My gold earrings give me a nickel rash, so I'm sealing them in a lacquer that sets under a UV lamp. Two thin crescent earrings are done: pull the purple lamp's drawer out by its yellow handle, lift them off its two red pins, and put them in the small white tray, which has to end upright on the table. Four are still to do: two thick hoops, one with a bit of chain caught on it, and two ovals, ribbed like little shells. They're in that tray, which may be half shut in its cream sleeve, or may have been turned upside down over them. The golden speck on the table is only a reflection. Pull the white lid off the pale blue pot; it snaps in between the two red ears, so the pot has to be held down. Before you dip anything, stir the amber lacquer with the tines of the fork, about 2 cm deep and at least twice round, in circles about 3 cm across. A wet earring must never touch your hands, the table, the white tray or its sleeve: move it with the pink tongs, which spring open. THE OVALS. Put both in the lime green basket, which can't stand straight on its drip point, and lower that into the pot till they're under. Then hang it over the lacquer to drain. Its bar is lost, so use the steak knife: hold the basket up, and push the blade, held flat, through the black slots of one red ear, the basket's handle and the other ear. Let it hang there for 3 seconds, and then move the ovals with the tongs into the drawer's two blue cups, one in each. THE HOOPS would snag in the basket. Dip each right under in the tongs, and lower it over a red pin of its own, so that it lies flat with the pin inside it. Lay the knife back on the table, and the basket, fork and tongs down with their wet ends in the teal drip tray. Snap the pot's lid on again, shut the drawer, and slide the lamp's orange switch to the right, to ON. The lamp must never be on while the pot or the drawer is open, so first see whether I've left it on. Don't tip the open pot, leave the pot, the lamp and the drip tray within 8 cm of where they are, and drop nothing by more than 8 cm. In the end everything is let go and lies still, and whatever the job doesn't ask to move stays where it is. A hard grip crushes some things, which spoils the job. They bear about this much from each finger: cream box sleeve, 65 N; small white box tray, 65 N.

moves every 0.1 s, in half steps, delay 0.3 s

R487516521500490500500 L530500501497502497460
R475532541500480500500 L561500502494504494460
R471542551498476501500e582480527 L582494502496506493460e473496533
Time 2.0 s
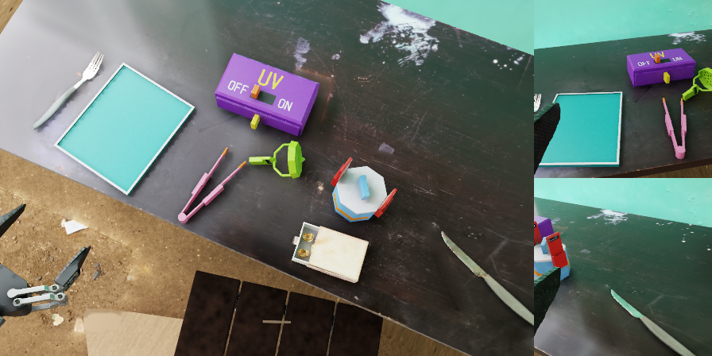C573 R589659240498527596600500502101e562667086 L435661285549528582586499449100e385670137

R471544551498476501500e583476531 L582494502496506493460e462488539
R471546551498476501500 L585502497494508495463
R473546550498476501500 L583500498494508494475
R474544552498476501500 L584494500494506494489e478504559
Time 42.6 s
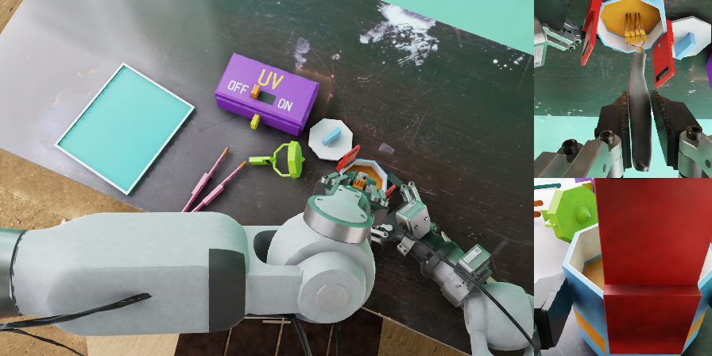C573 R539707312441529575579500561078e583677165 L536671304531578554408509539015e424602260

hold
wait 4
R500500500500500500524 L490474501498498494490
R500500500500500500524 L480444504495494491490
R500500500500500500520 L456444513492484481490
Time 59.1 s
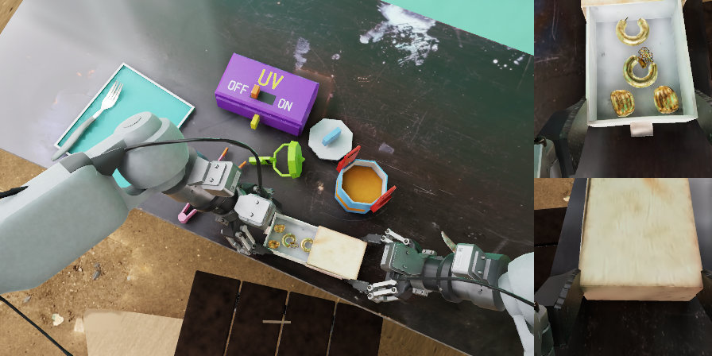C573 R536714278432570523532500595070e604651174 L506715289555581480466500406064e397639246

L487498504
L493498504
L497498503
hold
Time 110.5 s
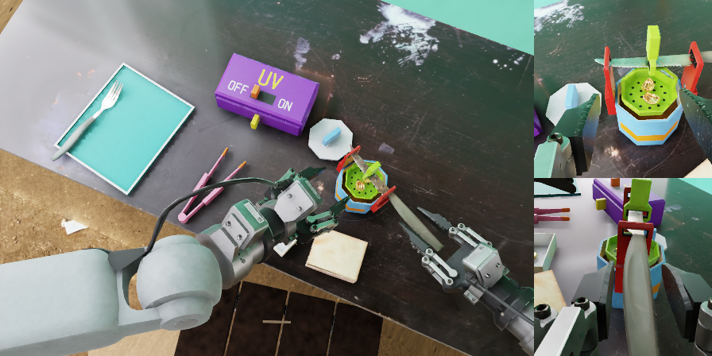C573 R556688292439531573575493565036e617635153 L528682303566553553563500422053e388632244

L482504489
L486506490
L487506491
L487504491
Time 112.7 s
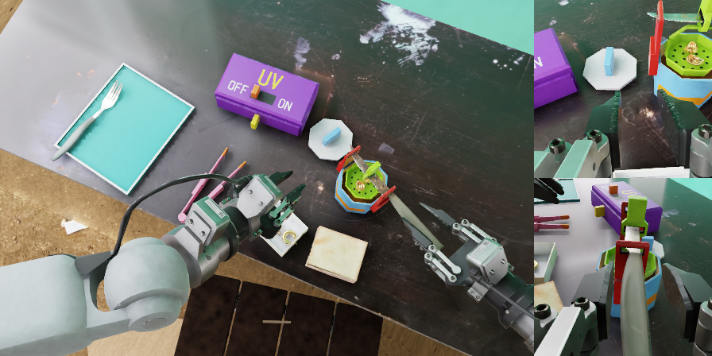C573 R555682293440532574576493565036e618633153 L513688307559557558571499429024e382631239

R472460532 L475514543497484503500
R472468532498502499500 L477516541497486503500
R467474543493504498500 L470520551495480504500
R454462556495504497500e481518556 L460526562493476504500e523522508
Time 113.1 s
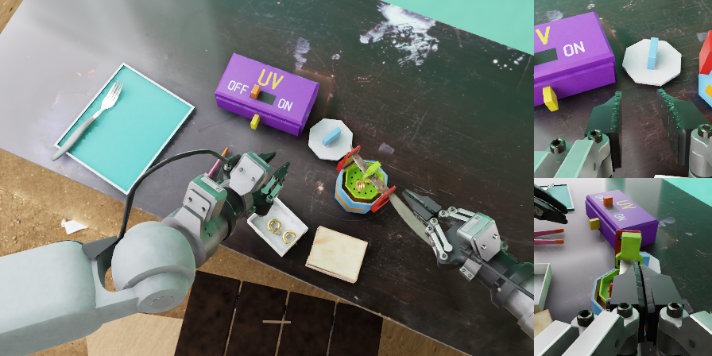C573 R551676299442535574577494563005e617633158 L507692317549560563580498440024e384632240

R474470537e486516536 L477516541497486503500e516518505
R476478539498504499500 L475516543497484503500
R473492548493506498500 L470520551495480504500
R453482558495504497500 L462524562493476504500
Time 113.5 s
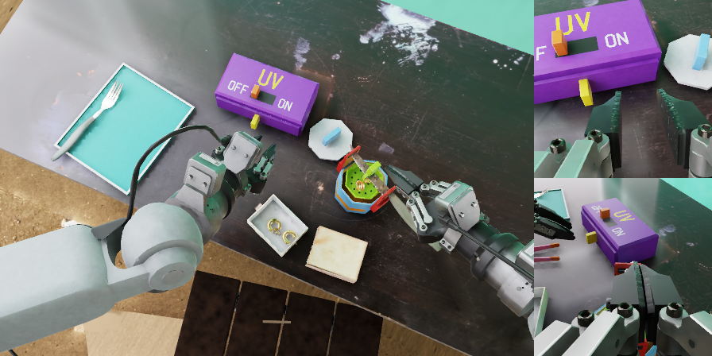C573 R544671307445539574579495561005e615635166 L501696326539564566587499450024e387635242

R472484538 L474516544497484503500
R474492539496502499500 L491502519500494500500
R471502551493504498500 L499496504
R454496562493504498500 L501496502
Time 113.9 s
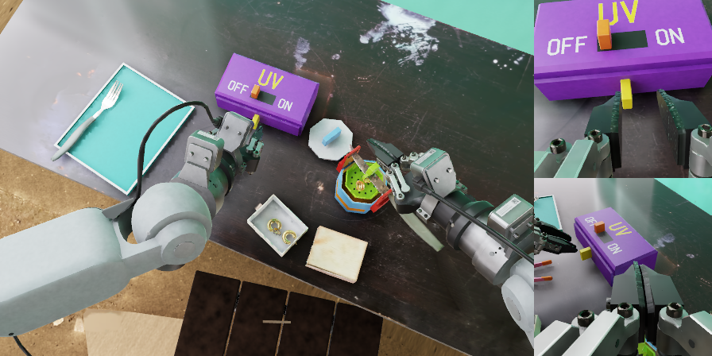C573 R537669316448542574581496559005e610637176 L495701335529567568592500462024e391637244

R474496537495504497500
R478502538495504497500
R473512548493506496500
R455512558493504498500e458482567
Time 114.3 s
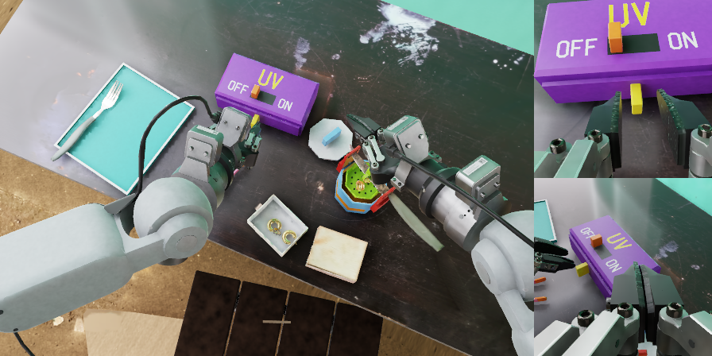C573 R530669326450546573582497557005e605638187 L494701337528567569593500463024e392637244

R476506537e479476540
R488518535496504495500
R480532544493508496500 Le502488506
R459540550491506497500 Le502488506
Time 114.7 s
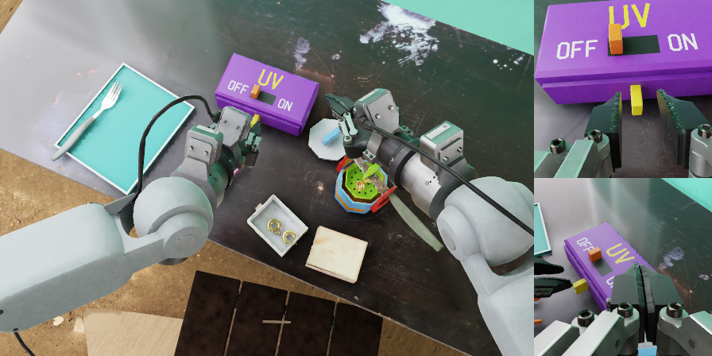C573 R523671334452550573583499555005e598637197 L494701337528567569593499463024e392637244

R478524530495502497500
R492530528495504497500e477484528 L498502499
R490546535495506497500e466486533 L498502501
R476554537494504495500
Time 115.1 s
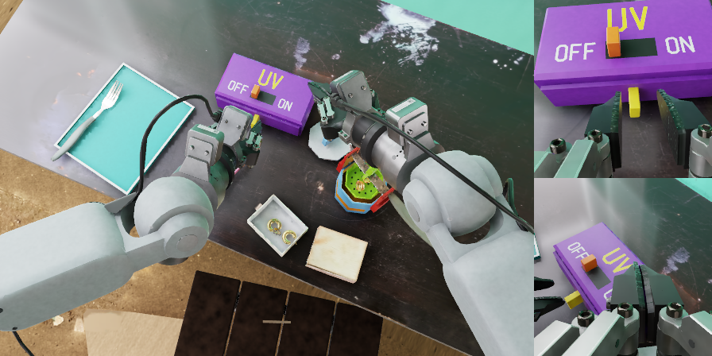C573 R517676342456554572585499553005e590636205 L495700337528567569593499463024e392636245

R486536523495504497500
R496528520496504499500
R495528518496504499500
R488530516
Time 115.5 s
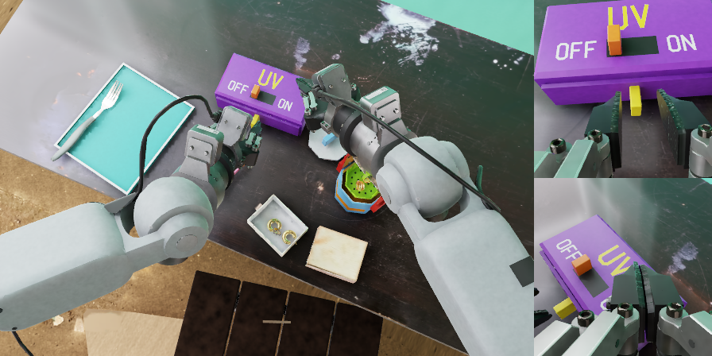C573 R513685348459557571586499550005e583635211 L495701337528567569593499463024e392636245

R491526513498502499500e480488517
R497522511e486484515
R501514510499502496500
R499508509
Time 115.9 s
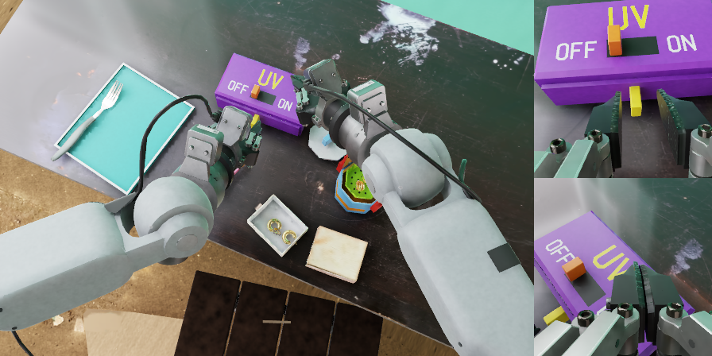C573 R511690352460558571587500549005e578635214 L495700337528567569593499463024e392636245

R496510507498502499500
R496512507
R496512507
R499508504e494488508
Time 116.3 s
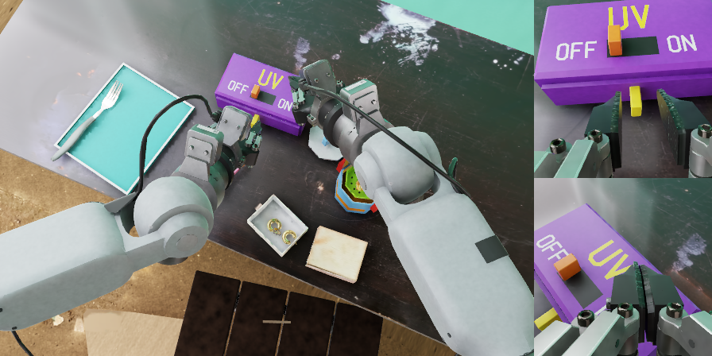C573 R511693353462560571588500547005e576634217 L495700337528567569593499463024e392635245

Re499488504
hold
R502494501
R502496501
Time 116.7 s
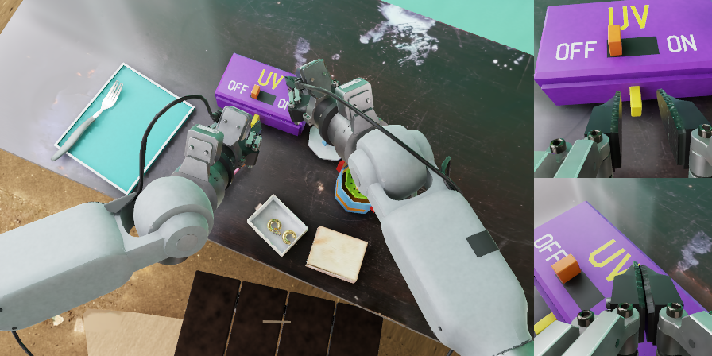C573 R510695354462560570588500547005e573634218 L495700337528567569593499463024e392635245

R502496501
hold
hold
hold
hold
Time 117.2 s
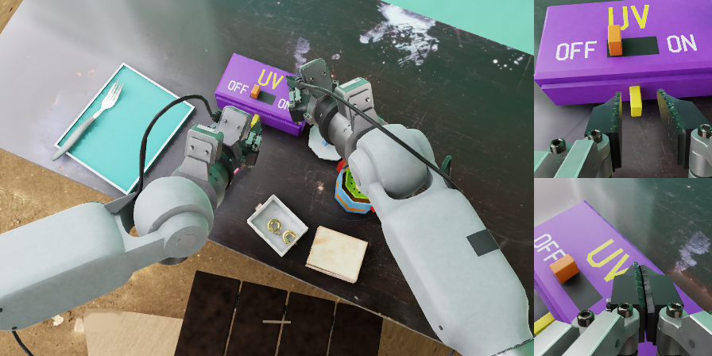C573 R510695354463560570588500547005e573633218 L495700337528567569593499463024e392636245

R500518500 L502516508
R500532500498500501500 L505532515
R499532498 L503528511
R499526496 L504526505
R499520498498500499500 L506524505
R497518497 L507524502
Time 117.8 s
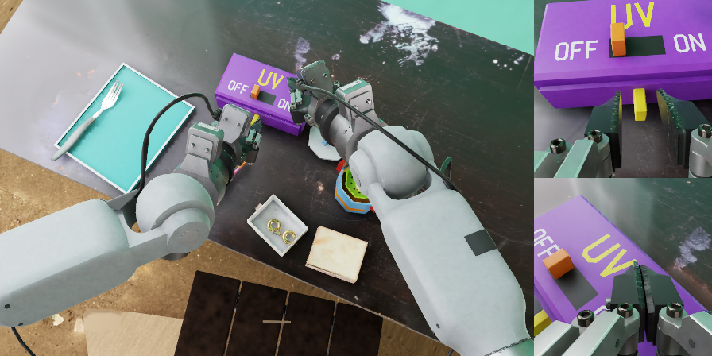C573 R510698355463561570588500547005e573634218 L495704339528567569593499463024e393636245

R497512497 L504520501
R498512494 L505516503
R500514494 L504518501
R501512496498498499500e499492504 L506518500
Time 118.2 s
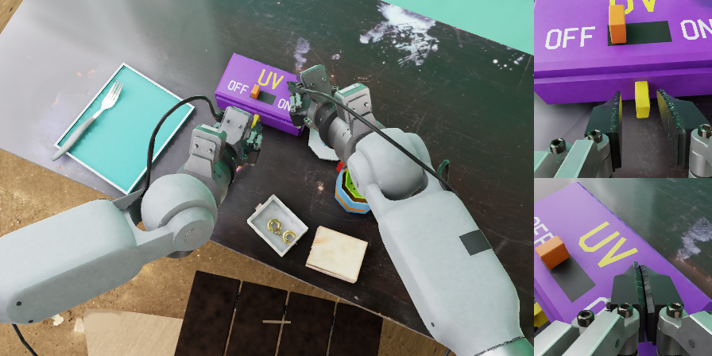C573 R510700355463561570588500547005e572635219 L495708340528567569593499463024e395638245

R499506496e499488504 L506510500
R503512495 L504504499501500502476
R502516493497500497500 L504502499501500502476
R502516493 L506502498500500500485
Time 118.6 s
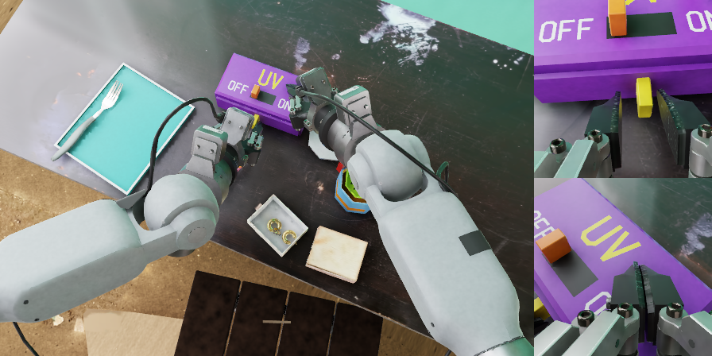C573 R510702354462562569588501547005e572634219 L495710341528567569593499463024e396639245

R502514493 L502502499500500500491
R500514494 L502502499500500500491
R500514494 L502502499500500500491
R500514494
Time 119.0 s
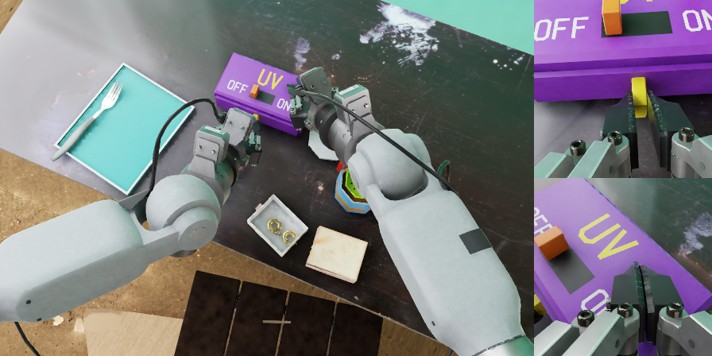C573 R511702354463562569588500548005e572633219 L495711341528567569593499463009e396639245

R500514494
R500514494
R500514494
R500514494
R500514494
R500514494
R500514494
R500514494
R500514494 L500500494
R500514494 L498500486
R500514494 L493502477
R500514494 L491502469
R500514494 L488502462
R500514494 L486502454
R500514494 L491502469
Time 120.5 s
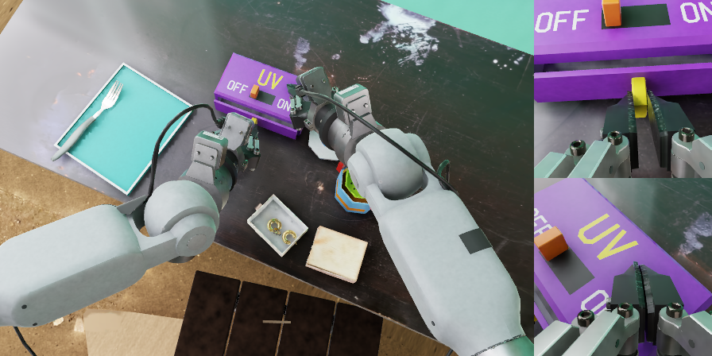C573 R511702354463562569588500548005e572633219 L495711338527567569593500464009e395639245

R500514494 L491502471
R500514494 L491500469
R500514494 L491500469
R500514494 L496502480e490510488
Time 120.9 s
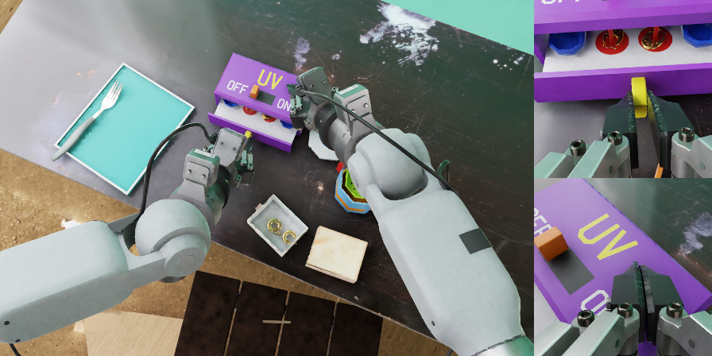C573 R511702354463562569588500548005e572633219 L492711332527567569593500464009e391639242

R500514494 L497502484e493510490
R500514494 L497502482
R500514494 L494500481
R500514494 L494500481
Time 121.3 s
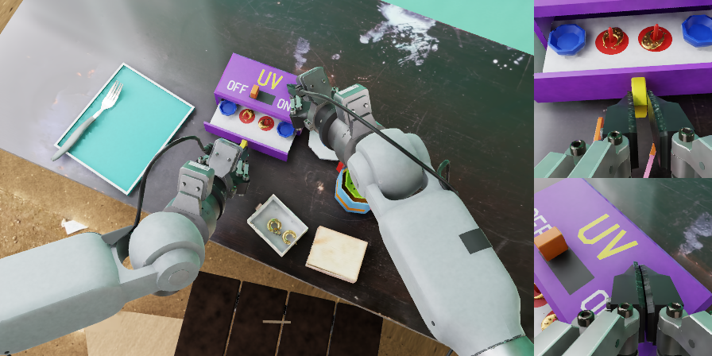C573 R511702354463562569588500548005e572633219 L491711328527566570593500464009e388639240

R500514494 L497500482
R500514494 L497502482
R500514494 L498502488
R500514494 L500502492498500501515
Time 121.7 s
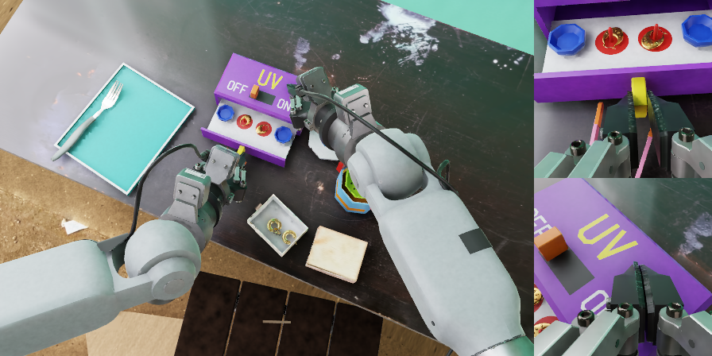C573 R511702354463562569588500548005e572633219 L489711325527567569593500464009e386640239

R500514494 L501500496498500501515
R500514494 L501500496500502500513
R500514494 L501498498500502500505
R500514494
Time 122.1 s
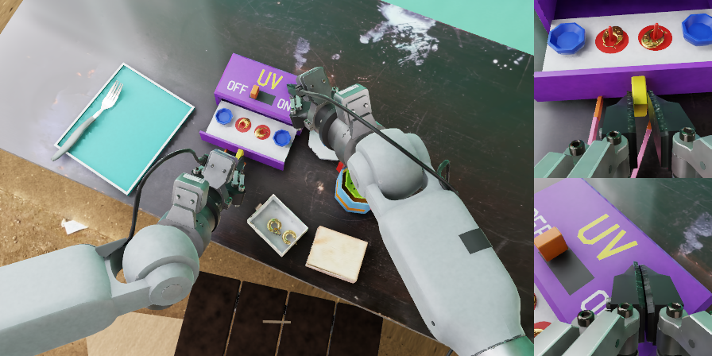C573 R511702354463562569588500548005e572633219 L489711324527567569593500464014e386640238

R500514494
R500514494
R500514494
R500514494
R500514494
R500514494
R500514494
R500514494
R500514494
R500514494
R500514494
R500514494
R500514494
R500514494
R500514494
R501506496 L496472493504502499500
R499498498 L489444485507504496500
R503468495 L481454479516510491530
R504440493 L475480474525516486530
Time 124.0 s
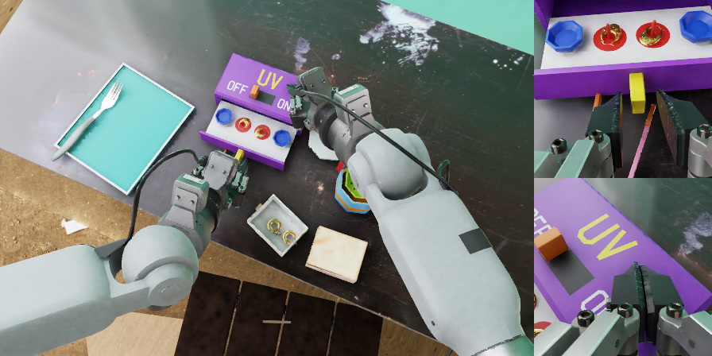C573 R511702354463562569588500548005e572633219 L489710323528567569593500463023e384639237

R510422484506496505536 L469514466521516487522
R515422474510494505536 L471524467516512491507
R521434466510494505527 L478516475516512491500
R516434464510494505509 L478514477516512491500
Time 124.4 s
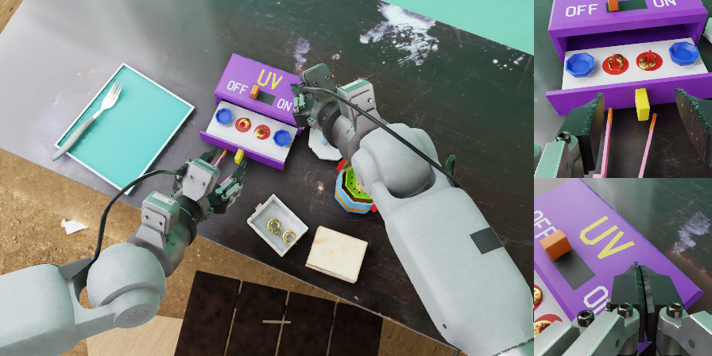C573 R512698352464565567588500547005e574631219 L486701321537556574590498457047e376636232

R516432462510494505500 L473516479516512491500e474506464
R517434461510494505500 L473516479516510491500e477508465
R523442458510492505500e556474456 L471516482516510491500
R527450450510492505500e558476449 L473514481516512491500
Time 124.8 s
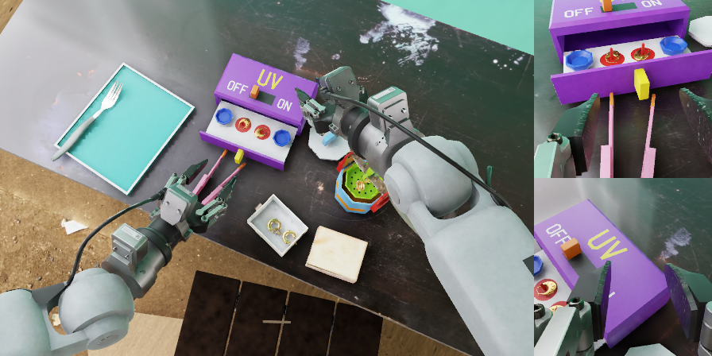C573 R517686346460560569587499550040e586627212 L482703316548542577585498448053e369635225

R532460448509494503500 L471518482517510493500
R531470443509492503500 L480518489510504497500
R530476441510492505500 L490514495
R536484441508494506500
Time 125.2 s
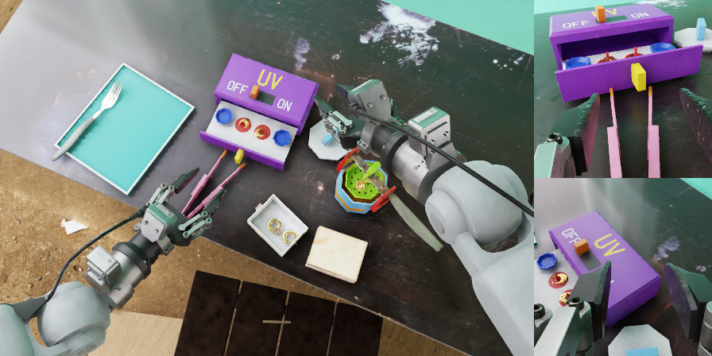C573 R525675336456554572585499553040e599623201 L478703311559526576579499439053e365635219

R534494440507494504500
R533496438509492503500
R533500438507494504500
R536506439507494504500
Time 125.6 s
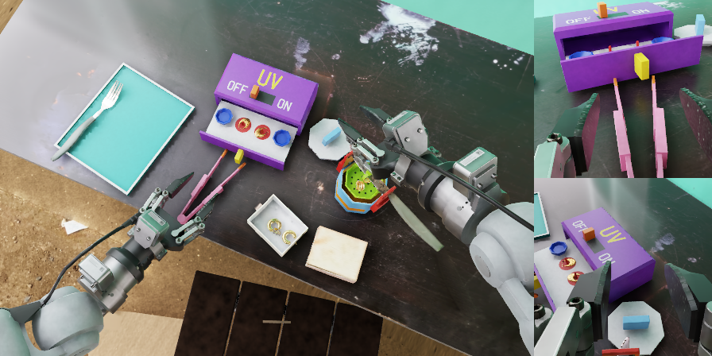C573 R533671325451548573582498557040e608622188 L476705310560524576579500438053e364636218

R534508440507492504500e523516432
R538514440507494504500e519516433
R538514445508496506500
R534520446507494504500
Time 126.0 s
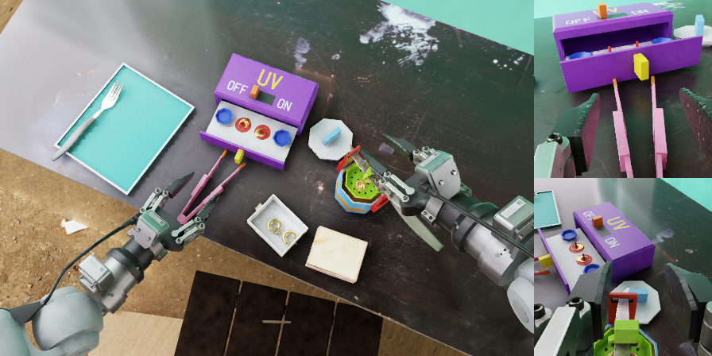C573 R541672313447543573580496560040e615622175 L476705310560524576579500438053e364636218

R531524451507494504500
R521518466505498503500
R515518474502498501500
R511514476505496503500
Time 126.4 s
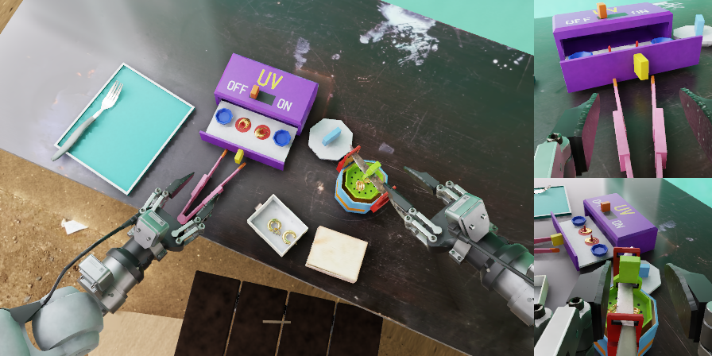C573 R548675302443537573577495563040e618624164 L476705310560524576579500438053e364636218

R516518476
R518518482502500501500
R510510486
R511510488502498499500
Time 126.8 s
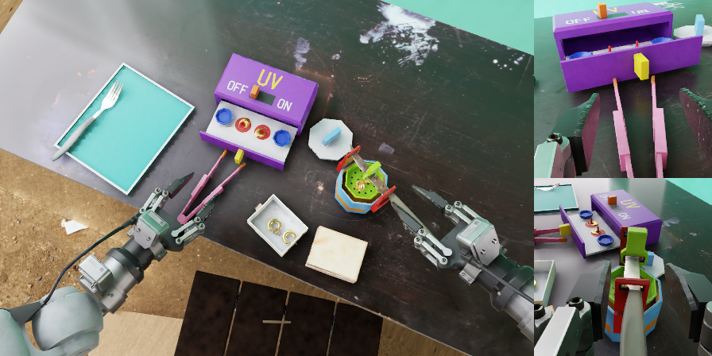C573 R552679297441534573576494564040e619624159 L476705310560524576579500438053e364636218

R509508489
R510506491502498501500
R510506491
R512508492
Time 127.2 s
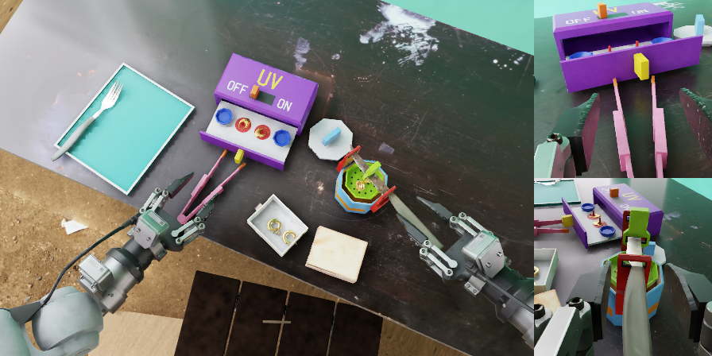C573 R554681294440533573576494565040e619625156 L476705310560524576579500438053e364636218

R507504496e500510492
Re498510494
R501496502
R501494502
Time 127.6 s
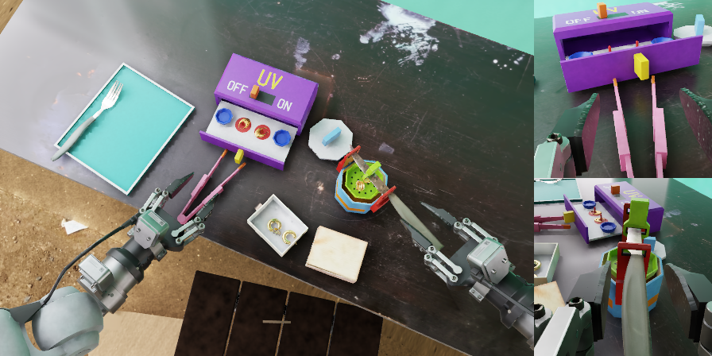C573 R555683292439533573575494566040e619625155 L476705310560524576579500438053e364636218

R501494502
R501496502
R501496502
hold
hold
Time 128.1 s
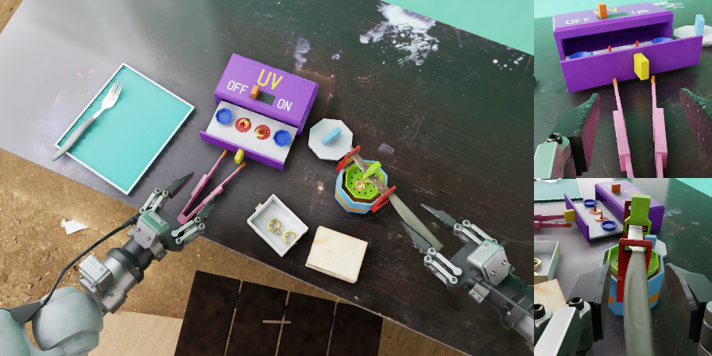C573 R555683292439532573575494566040e619626155 L476705310560524576579500438053e364636218

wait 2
L500514500
L501524502
L502528499
L503522497
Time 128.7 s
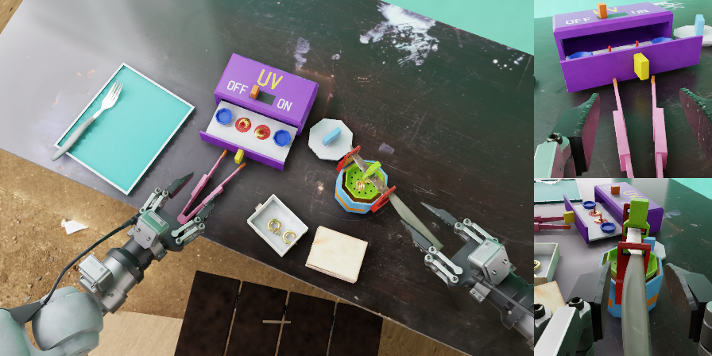C573 R555683292439532573575494566040e619626155 L476706310560524576579500438053e365636218

L503514497
L503512497
L504514499
L504518499
